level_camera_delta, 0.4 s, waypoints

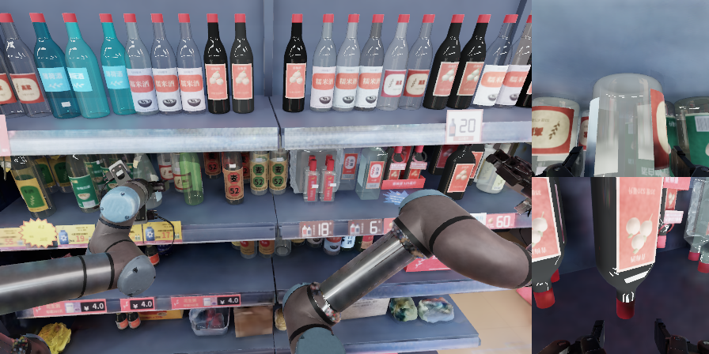R 693 349 804, -55 -39 74, -80 0 -60, 54. L -392 463 833, -19 33 93, -98 0 -21, 87. Camera 538, 0 46 89, 100 0 0

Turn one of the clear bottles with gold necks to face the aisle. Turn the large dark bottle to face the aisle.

R515511477498503499499 L504496498502569501501
